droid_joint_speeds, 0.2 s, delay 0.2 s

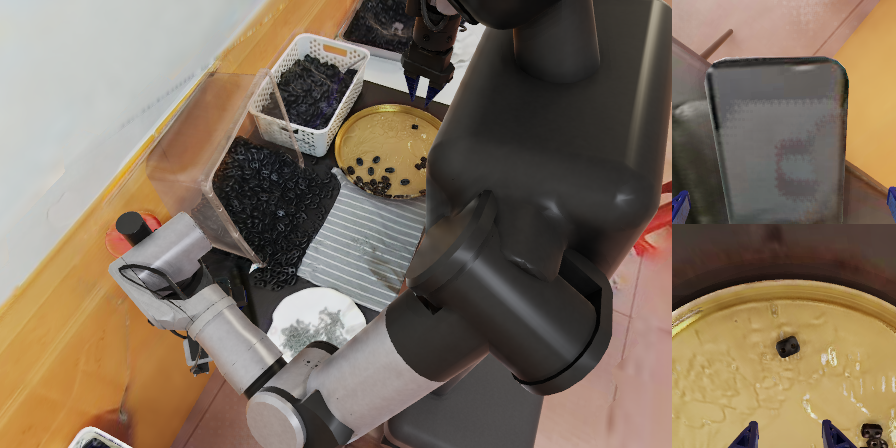R joints -6 -104 37 -119 -85 44 37, 206 -406 98, 0 0 -100, -99 17 0, 33. L joints -32 32 -11 -88 37 101 -59, 393 253 54, 1 0 -100, 79 62 1, 99. Camera 59 419 879, 21 -47 -86, -91 -41 0

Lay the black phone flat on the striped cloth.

[0.00, 0.00, 0.00, 0.00, 0.00, 0.00, 0.00, 0.67, -0.02, 0.05, -0.06, 0.02, 0.04, -0.04, -0.03, 0.05]
